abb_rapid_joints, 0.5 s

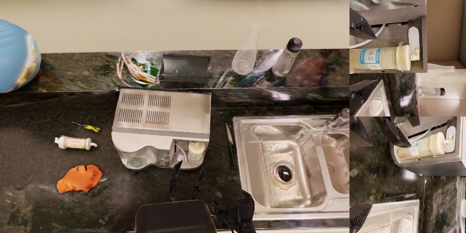R joints 58 -11 -3 -143 -8 23 2, 268 -223 131, 80 13 -58, 14 -99 -1, 103. L joints 1 16 -60 -88 3 -15 40, 376 -90 141, 94 -34 -6, -35 -94 -3, 81. Camera 37 -3 1291, 44 -2 -90, -2 -100 1
T_ROB_R: MoveAbsJ [58.3,-11.3,-3.0,-142.5,-7.8,22.9,2.4], vmax, fine, tool0;
T_ROB_R: g_MoveTo 103.0;
T_ROB_L: MoveAbsJ [0.7,15.7,-60.1,-87.8,2.8,-15.4,40.2], vmax, fine, tool0;
T_ROB_L: g_MoveTo 80.6;

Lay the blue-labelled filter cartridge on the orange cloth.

T_ROB_L: MoveAbsJ [-2.8,12.7,-60.0,-83.5,5.6,-17.2,39.3], vmax, fine, tool0;
T_ROB_L: g_MoveTo 80.8;
